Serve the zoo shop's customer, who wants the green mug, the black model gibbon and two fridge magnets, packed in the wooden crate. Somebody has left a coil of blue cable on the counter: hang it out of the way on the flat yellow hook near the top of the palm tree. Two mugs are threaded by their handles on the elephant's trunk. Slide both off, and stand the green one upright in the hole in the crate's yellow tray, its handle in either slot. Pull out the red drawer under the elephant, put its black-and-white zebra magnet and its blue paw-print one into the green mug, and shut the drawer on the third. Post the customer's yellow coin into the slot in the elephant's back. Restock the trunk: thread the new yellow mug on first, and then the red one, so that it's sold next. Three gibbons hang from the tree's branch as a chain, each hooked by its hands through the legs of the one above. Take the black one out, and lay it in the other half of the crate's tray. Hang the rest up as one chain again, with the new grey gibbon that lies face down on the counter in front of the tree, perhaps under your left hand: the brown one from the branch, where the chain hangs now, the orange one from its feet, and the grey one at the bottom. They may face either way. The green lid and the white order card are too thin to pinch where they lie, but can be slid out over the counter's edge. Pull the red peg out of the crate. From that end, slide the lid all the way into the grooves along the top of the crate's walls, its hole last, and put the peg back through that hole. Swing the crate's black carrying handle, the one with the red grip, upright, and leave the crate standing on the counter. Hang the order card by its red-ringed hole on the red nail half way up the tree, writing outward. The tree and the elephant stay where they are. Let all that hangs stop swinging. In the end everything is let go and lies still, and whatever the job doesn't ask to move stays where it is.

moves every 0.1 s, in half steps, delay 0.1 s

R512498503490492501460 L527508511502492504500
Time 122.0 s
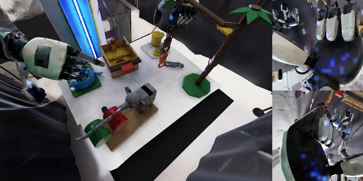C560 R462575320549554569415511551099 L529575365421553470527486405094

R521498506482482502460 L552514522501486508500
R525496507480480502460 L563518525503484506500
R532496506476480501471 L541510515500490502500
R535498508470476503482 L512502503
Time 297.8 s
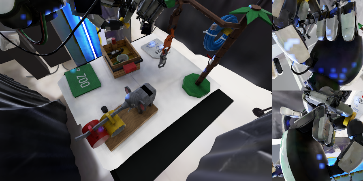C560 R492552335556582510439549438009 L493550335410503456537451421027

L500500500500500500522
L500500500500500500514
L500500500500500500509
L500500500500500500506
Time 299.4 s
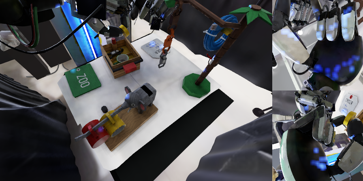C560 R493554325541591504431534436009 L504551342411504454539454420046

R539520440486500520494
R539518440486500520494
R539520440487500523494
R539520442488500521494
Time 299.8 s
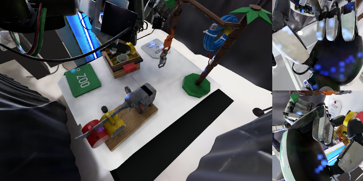C560 R498559315527596497426519435009 L504551342411504454539454420046

R539520442488500521494
R536520450490500521494
R535516456490500517494
R528510469493498511494
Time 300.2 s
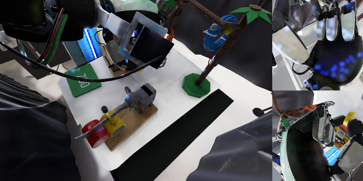C560 R504564302511599488424501435009 L504551342411505454539454420046

R523508476495498509494
R518508480495500509494
R516508482495500509494
R514506485497500508494
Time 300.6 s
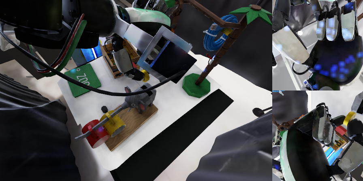C560 R506565298505599485424494435009 L504551342411504454539454420046

R514504487
R511502489498500504494
R509504489497500506494
R509504489497500506494
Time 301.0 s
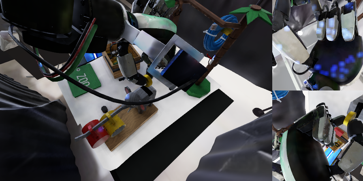C560 R508567295501599484424490436009 L504551342411505454539454420046

R509502493
R506498499
R504498500
hold
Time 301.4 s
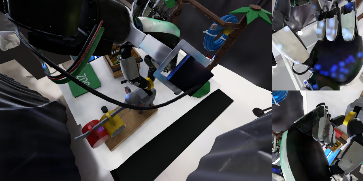C560 R509567294499599483424488436009 L504551342411505454539454420046

hold
hold
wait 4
R496508500494498495494
R494516499493496493494
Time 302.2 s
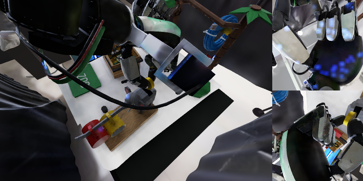C560 R509567294500598482424488436009 L504551342411505454539454420046

R488520501495498493494
R488520497
R494518495
R498512498
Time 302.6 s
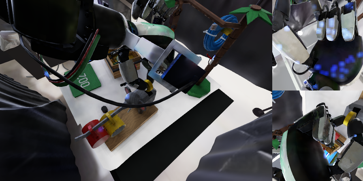C560 R508570294503598479425488435009 L504551342411505454539454420046

R498512500
R500514500
R498512500
R498508500
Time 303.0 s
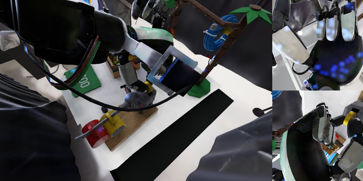C560 R508572294504598479425489435009 L504551342411505454539454420046

hold
R500502498500500500520
R500502500500500500520
R500502500500500500515
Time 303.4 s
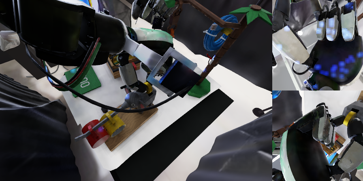C560 R508572294504598479425489435012 L504551342411505454539454420046

R498502500500500500510
R498502500500500500507
R500502500500500500506
R500500500500500500505
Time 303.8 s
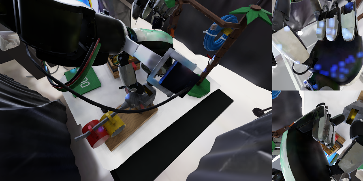C560 R508572294504598479425489435019 L504551342411505454539454420046

R500500500500500500505
R500500500500500500505
R500500500500500500505
R500500500500500500505
R500500500500500500505
R500500500500500500505
hold
R500470502 L492508503503512492484
R499440506 L485516506506522485484
R504438504 L491516505506518485488
R491462507502510496500 L493516505504520482495
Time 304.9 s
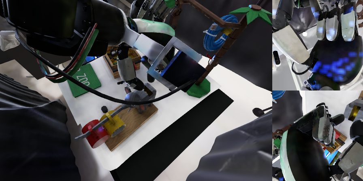C560 R508566294503598479425489435020 L502553343408510463529454416036

R475486509504520498500 L487520511506526479500
R458502511508530497526 L481526512507532477500
R450510512515536496526 L481526512507532477500
R445518510516538498521 L481526510507530475500
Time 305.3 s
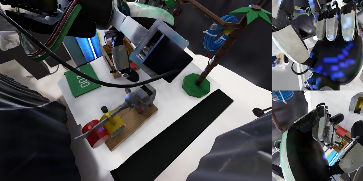C560 R504563297502599485416494447029 L498557346404523482507456411034

R447518506514538498513 L479526510507530475500
R451516504514536498509 L479524512507532477500
R453516507516536498507 L481524510507532475500
R453520505518538500506 L483526508505532474500
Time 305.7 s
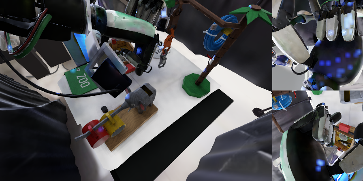C560 R496567299501600496405499469041 L493561349408538504480462410034

R453522505518538500505 L481526508505530474500
R453522505516536500505 L479526508505530474500
R453522505516536500505 L477524507505532476500
R455524505516536500505 L477524507505532476500
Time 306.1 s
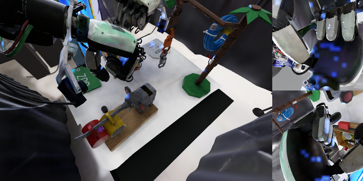C560 R488571301502600509400502494042 L489566352418551525456471415034

R455526505518536500505 L477526507505532474500
R453526507518538502500 L475524507505534476500
R453526507518540504500 L475522509503536476500
R453526505514538504500 L475524509503534476500
